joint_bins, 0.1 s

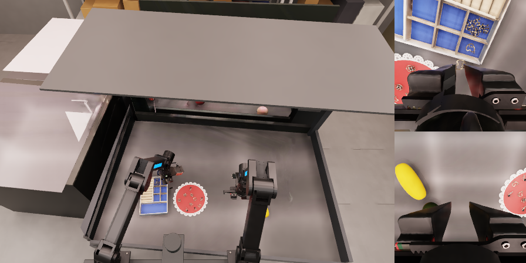R joints -8 125 54 -19 -1 -7, 298 -289 194, -2 0 -100, 1 100 0, 29. L joints -19 168 113 -32 0 51, 446 93 67, 2 -4 -100, 93 36 0, 17. Camera -93 -47 1344, 57 -2 -82, -1 -100 2

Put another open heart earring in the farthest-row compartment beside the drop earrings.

128 128 128 128 128 128 93 130 137 138 127 128 130 31
